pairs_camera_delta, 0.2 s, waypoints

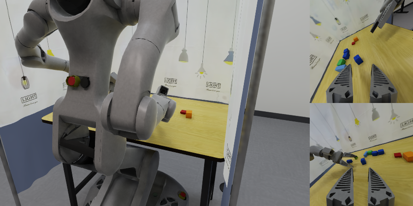R -31 12 1109, -19 -2 98, 90 40 19, 60. L -121 -5 1285, 79 61 8, -46 67 -58, 78. Camera 529, 0 -93 -38

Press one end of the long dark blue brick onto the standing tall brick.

R: position x=-40 y=+14 z=+15 rotation rx=+0.9 ry=-5.6 rz=+3.2 grip=+1 | L: position x=-6 y=-11 z=-3 rotation rx=+11.0 ry=+7.0 rz=+8.2 grip=+2
